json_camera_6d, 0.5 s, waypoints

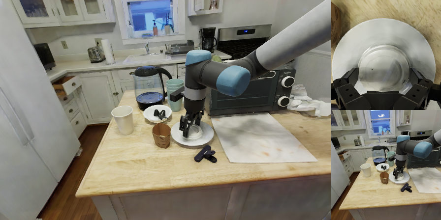R 107 81 614, 2 85 52, 64 -42 65, 85. Camera 405, -7 -87 -49
{"arm": {"position": [0.107, 0.081, 0.614], "rotation": [-0.772, -0.318, 0.550, 0.635, -0.417, 0.650], "gripper": 0.085}}

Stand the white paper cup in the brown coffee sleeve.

{"arm": {"position": [0.091, 0.030, 0.585], "rotation": [-0.760, -0.364, 0.539, 0.650, -0.419, 0.634], "gripper": 0.085}}
